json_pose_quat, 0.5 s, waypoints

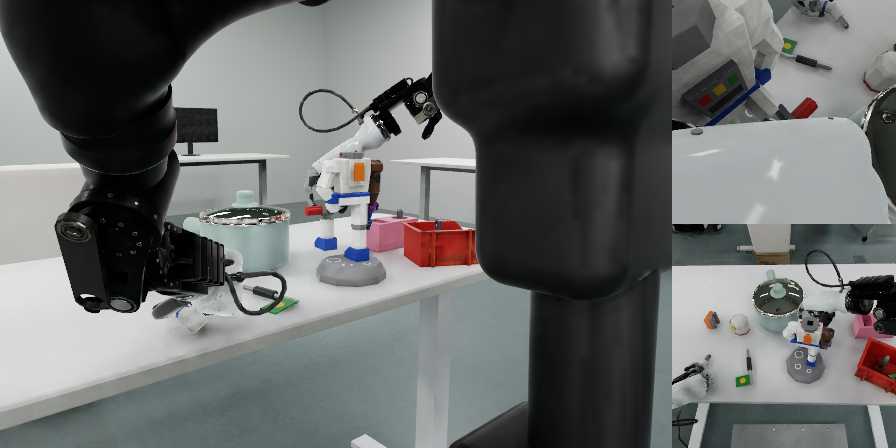R 445 -36 112, -36 57 -74, 84 54 1, 39, tips -68 129 181, -66 182 195, -65 125 142, -84 131 131, -103 137 119. L 352 286 18, 74 13 -65, 4 -99 -15, 38, tips 38 110 195, 41 179 210, 45 124 155, 66 127 146, 87 134 139. Camera -271 556 254, 75 -64 -18, -65 -76 0
{"right": {"position": [0.445, -0.036, 0.112], "rotation": [0.314, -0.445, -0.820, -0.175], "gripper": 0.039, "thumb": [-0.068, 0.129, 0.181], "index": [-0.066, 0.182, 0.195], "middle": [-0.065, 0.125, 0.142], "ring": [-0.084, 0.131, 0.131], "little": [-0.103, 0.137, 0.119]}, "left": {"position": [0.352, 0.286, 0.018], "rotation": [0.078, -0.909, 0.012, -0.408], "gripper": 0.038, "thumb": [0.038, 0.110, 0.195], "index": [0.041, 0.179, 0.210], "middle": [0.045, 0.124, 0.155], "ring": [0.066, 0.127, 0.146], "little": [0.087, 0.134, 0.139]}}

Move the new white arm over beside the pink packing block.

{"right": {"gripper": 0.046, "thumb": [-0.067, 0.130, 0.181], "index": [-0.066, 0.181, 0.195]}, "left": {"position": [0.352, 0.287, 0.017], "rotation": [0.081, -0.909, 0.013, -0.409], "gripper": 0.000, "thumb": [0.038, 0.115, 0.195], "index": [0.042, 0.170, 0.209]}}
